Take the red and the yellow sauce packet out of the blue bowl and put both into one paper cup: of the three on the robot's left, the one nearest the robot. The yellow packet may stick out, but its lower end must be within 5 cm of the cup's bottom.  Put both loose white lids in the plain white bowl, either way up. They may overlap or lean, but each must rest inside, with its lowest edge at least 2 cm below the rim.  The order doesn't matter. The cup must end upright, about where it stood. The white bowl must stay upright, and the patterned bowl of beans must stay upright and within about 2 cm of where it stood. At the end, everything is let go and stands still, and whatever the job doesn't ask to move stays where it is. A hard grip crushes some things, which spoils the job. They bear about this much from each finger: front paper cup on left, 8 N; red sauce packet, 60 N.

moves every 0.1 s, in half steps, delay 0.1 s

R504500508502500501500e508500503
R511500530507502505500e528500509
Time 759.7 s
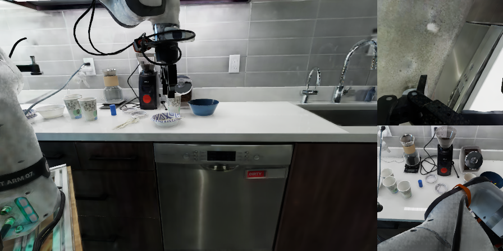C520 R485533405500600495469505595088e394427343

R527500563512502511500e560500522
R550502600517506517500e596504545
R573510634520508521500e627512576
R594524656517508521500e645526611
R608540673512508518500e647544646
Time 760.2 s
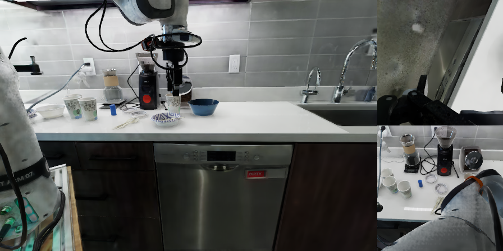C520 R489533417494600503472495596088e403428348

R617552686506506512500e633566676
R617554699502502504500e603586701
R611544709497496491500e566604719
R594526719492488480500e525616720
R567506722490482469500e491622706
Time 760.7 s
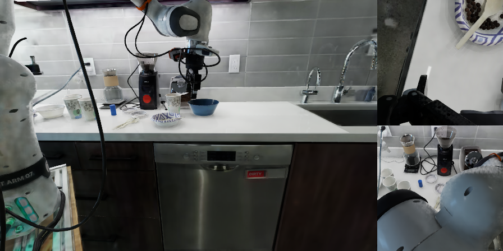C520 R505541450490599510477488596088e420437374

R538488719491476464500e466620681
R510476702491472464500e452612649
R494472669493472468500e453596616
R495474619493478475500e466574581
R507482563496486485500e484548547
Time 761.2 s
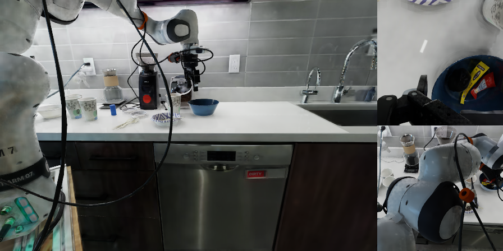C520 R506540487508599507464497593088e415453401

R517488524497492493500
R519490504
R514490498
R509490501
R505490503
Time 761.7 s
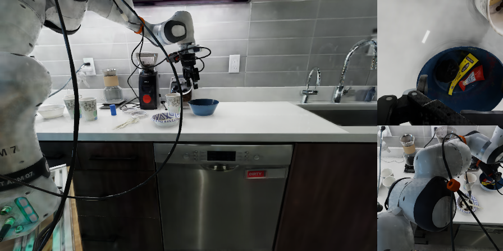C520 R507539492513599505460500592088e412458406

R505494503
R503498502
hold
hold
hold
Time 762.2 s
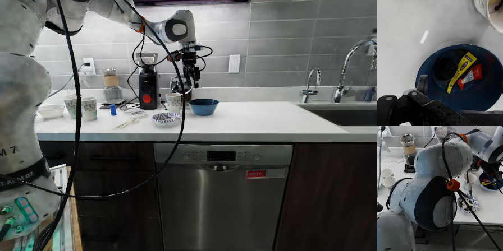C520 R508538492512599506459500591088e413459406

hold
hold
hold
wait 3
R503516509501514506460
R506534519500530510460
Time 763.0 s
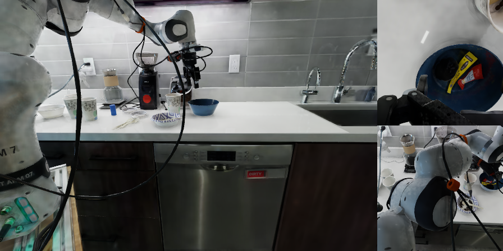C520 R508539492512599506459500591086e414460407

R514552529501544516460
R520566538500552517460
R524574543500554517468
R524576546500556517478
R523576548500556517488
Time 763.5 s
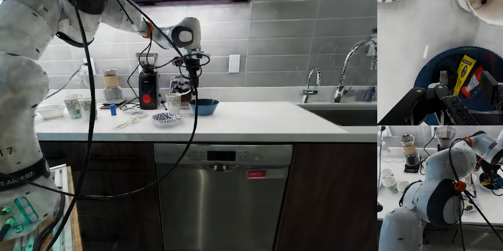C520 R509546495504600505480496598045e419467410

R522574549500556517500
R519574543500546514500
R518572534500536510500
R512554525499524504500
R506546519499516502500
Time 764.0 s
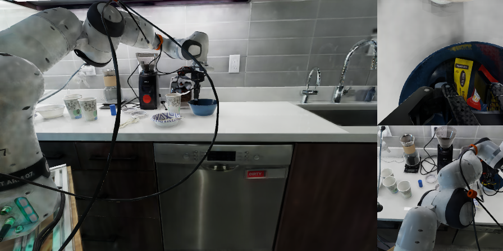C520 R512562501494600506510495599032e431483413

R501536516500512500500
R501530513502510501500
R502526511502508501500
R508522510503508500500
R510520510503508500500
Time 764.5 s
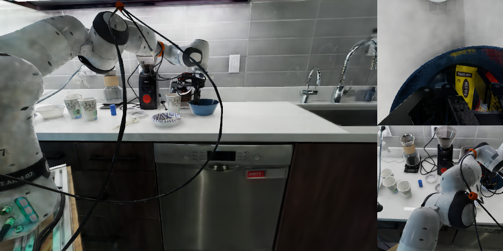C520 R512569502493600504513496599032e433489414

R512518511504508498500
R512518511504508498500
R515518510504508498500
R514516512504508498500
R512512511504508498500
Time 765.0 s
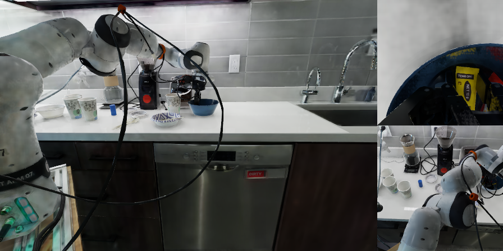C520 R512572502492600504513497599032e434490414

R511508512504508498500
R508504513502508497500
R506502512502506497500
R506500512504508498500
R508500510504508498500
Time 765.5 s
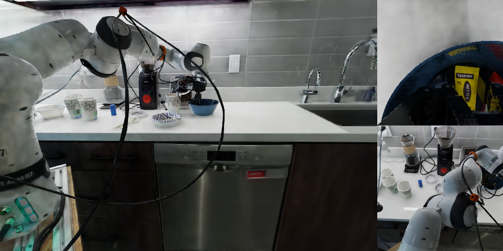C520 R513573502493600505513496599032e435492414

R507500507502506497500
R505500503
hold
hold
hold
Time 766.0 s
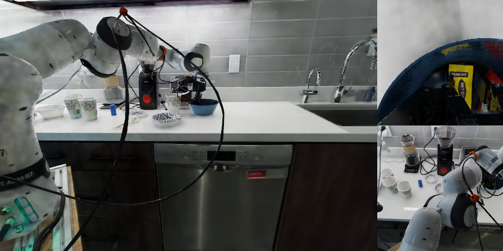C520 R514573504494600507516494599032e435492414

hold
hold
hold
hold
hold
hold
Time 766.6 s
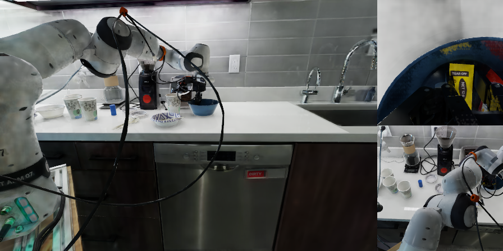C520 R514573503494600506516495599032e435492414

hold
R498500499500500503467
R498500499500500503467
R498498499500500503471
R498498499500500500481
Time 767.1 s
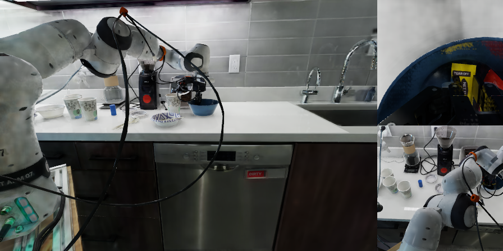C520 R514573503494600506516495599017e435492414

R497498500500500500484
R497498500500500500484
R497498500500500500484
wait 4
R498474499
R502448497
R502422494
R501404488
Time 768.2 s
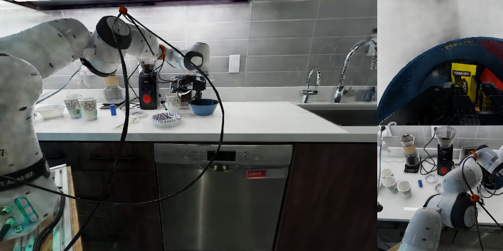C520 R514570504495600507516494599015e435490413

R495396487498500503490
R489398485
R480402486497500505490
R476406486
R466412486495498507490
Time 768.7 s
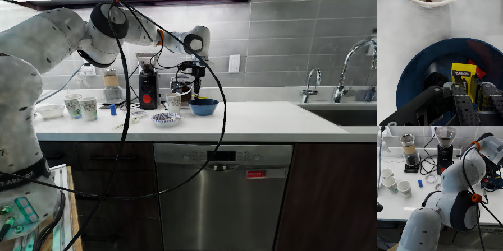C520 R512554504493599508516493599015e434483412

R457416485495498507490
R442428482496496509490
R430438481496496512490
R417458476497496518490
R407474472498494520490
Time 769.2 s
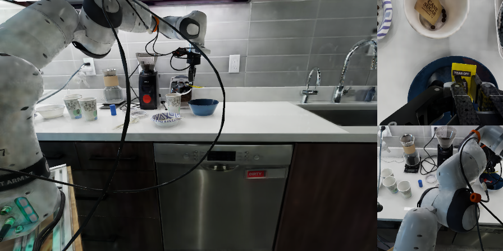C520 R503537503487599508514494599015e431475410

R401486467497494522490
R396492467498492523490
R395492466500492524490
R395492466502490526490
R395490466503490527490
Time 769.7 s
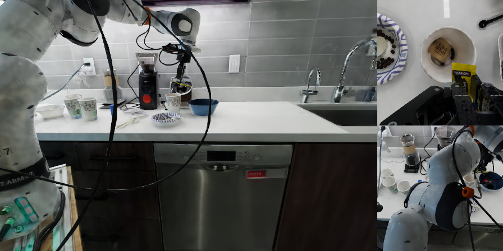C520 R486534501476597505512497599015e423466408

R394488467503490527490
R393488472505490528490
R392486473505490528490
R393486474507490529490
R395486476507490529490
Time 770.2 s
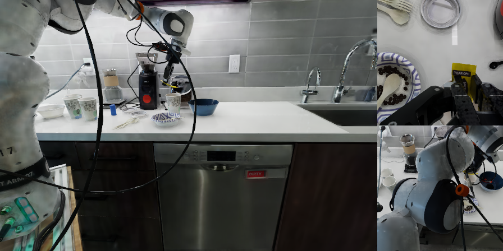C520 R468533497463593502507500600015e416458405

R395484476507492529490
R397484477505492528490
R398482478505492528490
R398482478505492528490
R400482479505494528490
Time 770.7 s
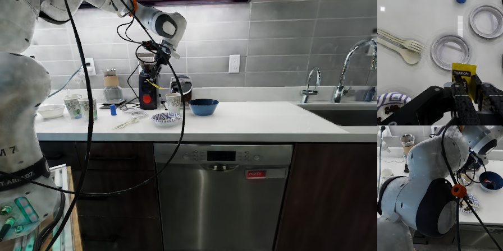C520 R449531494450587499501501600015e411453401

R403482479506494526490
R403482479506494526490
R403482479505494528490
R403482479505494528490
R404482480505494528490
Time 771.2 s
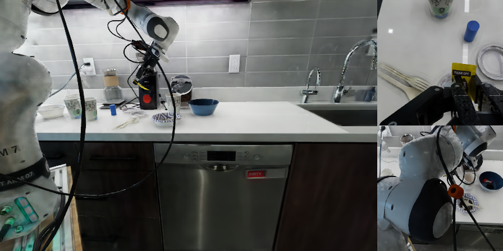C520 R432530492440580496497502600015e408449398

R406482481505494528490
R406480481503494527490
R408480482503496527490
R414480484504496525490
R439482487505498521490
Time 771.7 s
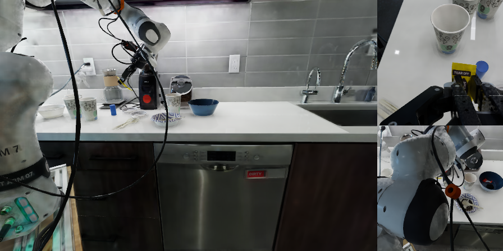C520 R411528489429569491490503599015e405446396

R449484489505500518490
R458484490505500518490
R461484493503500517490
R467486494504500515490
R475486497504502512490
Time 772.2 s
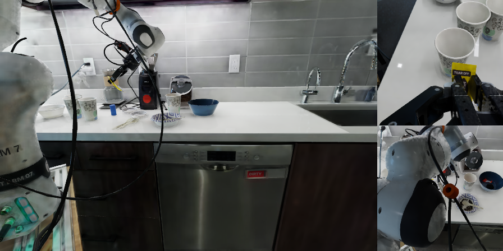C520 R400527486423563488487503599015e403445394

R480488498505502511490
R484486499505502511490
R486486500505502511490
R486486500505502511490
R486488500505502511490
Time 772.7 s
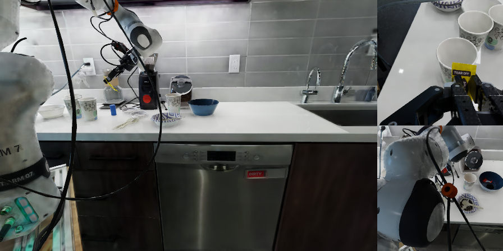C520 R396526486421560487486503599015e402444394

R490490500506504509490
R496490502504504508490
R502490501505504506490
R505490503505504506490
R505490503505504506490
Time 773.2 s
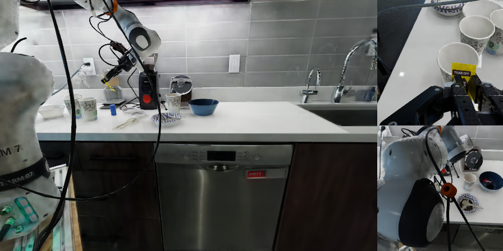C520 R394526485421559486485503599015e402444394

R507490505505504506490
R508492503505504503490
R509494501
R507496500
R503500502
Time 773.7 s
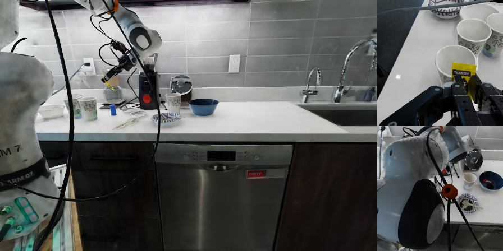C520 R394525485419558489487501599015e402444393

hold
R499504502
R500504503
R500504503
R500504503
R500504503
R500504503
R500504503
R500502503
R499502502
hold
R476500500499500504490
R455498498499500509490
R432496496497500515490
R417494493497502518490
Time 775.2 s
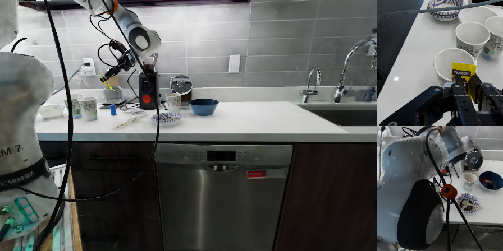C520 R391525486418556489487500599015e402443393

R411492491496502519490
R409488490496504519490
R409486488496504519490
R409482488496504519490
R419496487496506519490
